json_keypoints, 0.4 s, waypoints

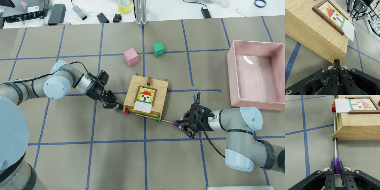R 382 -155 20, 17 63 -76, 96 -27 0, 14. L 466 106 34, -35 -74 -57, -81 -6 58, 0. Camera 177 -20 801, 41 3 -91, -2 -100 -4
{"right": {"points": [361.2, -230.6, 111.5, 365.3, -150.8, 20.4, 398.6, -160.0, 20.4]}, "left": {"points": [508.2, 195.2, 102.9, 457.8, 105.7, 40.1, 474.4, 107.0, 28.3]}}

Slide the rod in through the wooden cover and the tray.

{"right": {"points": [368.3, -208.2, 112.0, 379.7, -130.3, 20.8, 399.0, -135.7, 20.9]}, "left": {"points": [508.5, 195.3, 103.0, 458.1, 105.8, 40.1, 474.4, 107.1, 28.5]}}
